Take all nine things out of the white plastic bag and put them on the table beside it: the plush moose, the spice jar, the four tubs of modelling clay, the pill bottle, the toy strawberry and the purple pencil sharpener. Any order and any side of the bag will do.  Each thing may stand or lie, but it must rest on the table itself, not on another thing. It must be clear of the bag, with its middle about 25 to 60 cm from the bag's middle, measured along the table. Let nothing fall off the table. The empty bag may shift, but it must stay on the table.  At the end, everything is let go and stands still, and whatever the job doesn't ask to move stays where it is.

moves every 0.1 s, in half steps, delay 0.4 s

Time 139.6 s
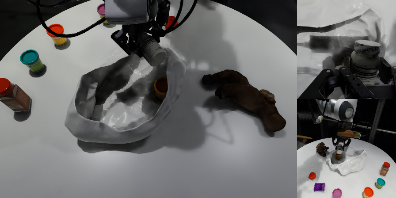C563 R497604339513599509574484565049e484476435

R493474535
R494474531
R494478523
R496486513
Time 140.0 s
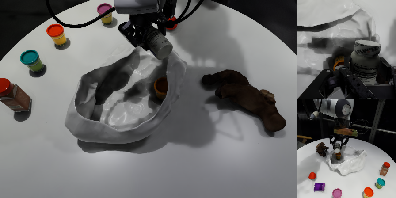C563 R500602342513599510574484565049e485473437

R499494504
hold
R503506497
R503506494
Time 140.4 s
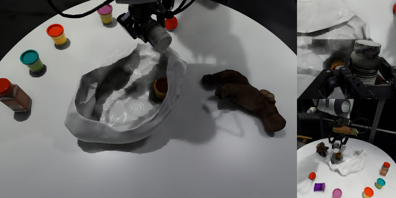C563 R499599346512599511574483565049e485470439

R503506494
R503504492
R503504492
R503504492
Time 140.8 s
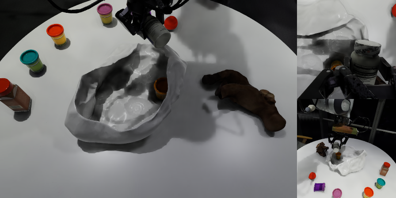C563 R499598347512599512574483565049e484469440

R503504492
R503504492
R503504492
R503502492
R503500494
R503500494
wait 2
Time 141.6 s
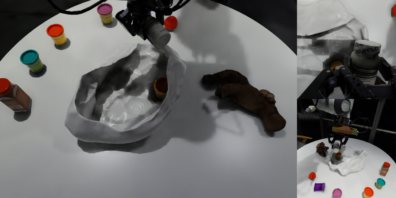C563 R499599347512599512574483565049e484470440

hold
hold
hold
R521500518500496500490
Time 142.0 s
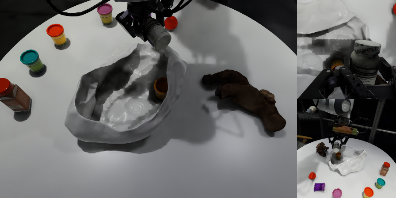C563 R499599346513599512574483565049e484470440

R542500537500494500490
R562500554500490500490
R571498568499490501490
R574494576497490503490
R572488581499490504490
R569490583499492504490
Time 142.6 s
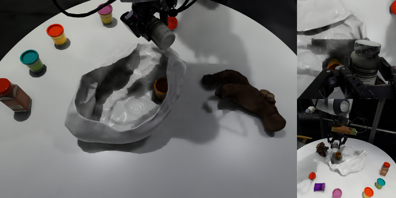C563 R503599347514598512573482566049e485470440

R566492583497494506490
R564502581497494506490
R561510581497494506490
R558522578497494506490
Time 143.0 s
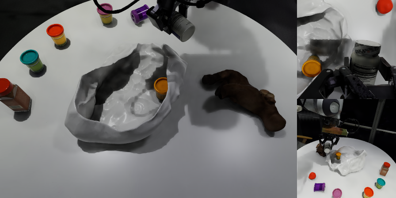C563 R515600355514598514568480571049e488467442

R554534574497494506490
R547548566496492504490
R541558558496492504490
R530574547497492506490
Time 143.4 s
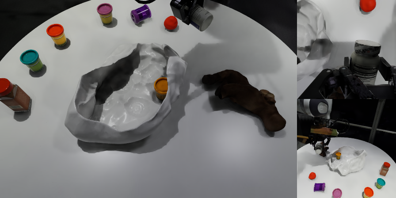C563 R527602364514598515564480574049e492465444

R524586538497492506490
R514594528496492507490
R508592520496492507490
R501572513496492507490
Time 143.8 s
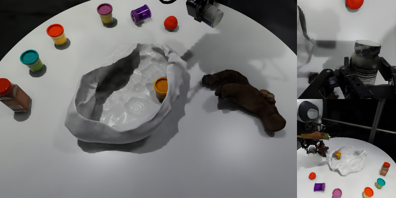C563 R535609373513598515560480577049e495466444

R496560504496494507490
R493550496494494506490
R492544492494494506490
R492540492494494506490
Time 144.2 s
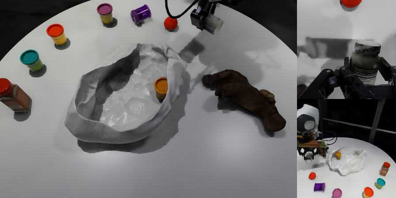C563 R539622377513598516557479579049e497471439

R493534493496494507490
R492528494496494507490
R492526494496494507490
R492524494494494506490
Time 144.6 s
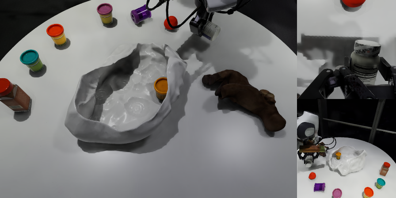C563 R540629378513598516556479580049e498476436

R492524494494496506490
R492524494494496506490
R490520496496496507490
R490514496496494507490
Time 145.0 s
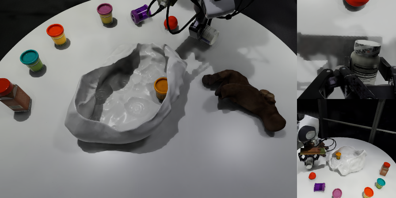C563 R540633378512598517556479580049e498479434

R490508493496494507490
R492504494496494507490
R490504496496496507490
R489504497496496507490
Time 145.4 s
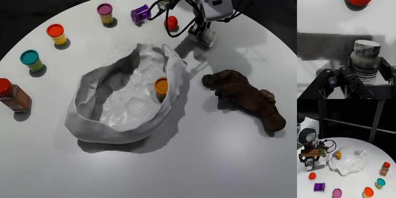C563 R540635378513598516556479580049e499481433

R492502500497496506490
R496502499
hold
hold
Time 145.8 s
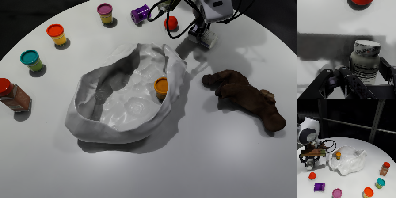C563 R539636378512598516555480581049e499481433

R496500501
R496500501
R496500501
R496500501
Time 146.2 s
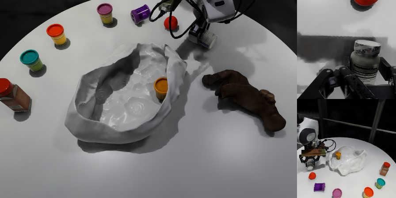C563 R539636377510598515554482582049e500481433

hold
R499500504
R499500504
R499500504500500500521
